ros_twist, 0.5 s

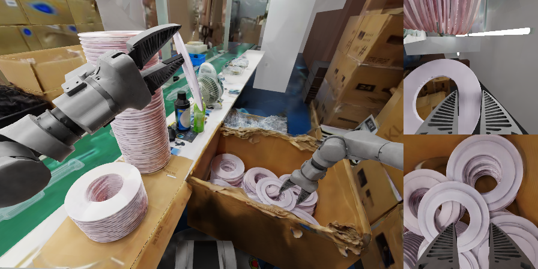R 349 -411 -159, 7 11 -99, -63 -76 -13, 75. L 271 78 493, 70 -62 35, -34 15 93, 51. Base. Camera -113 25 543, 81 -1 -59, 0 -100 2

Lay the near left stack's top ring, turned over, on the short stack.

right_twist: {linear: {x: -0.011, y: -0.039, z: -0.003}, angular: {x: -0.08, y: 0.03, z: -0.05}}
right_gripper: {position: 0.076}
left_twist: {linear: {x: 0.000, y: 0.000, z: 0.000}, angular: {x: 0.00, y: 0.00, z: 0.00}}
left_gripper: {position: 0.040}
cmd_vel: {linear: {x: 0.000, y: 0.000}, angular: {z: 0.000}}
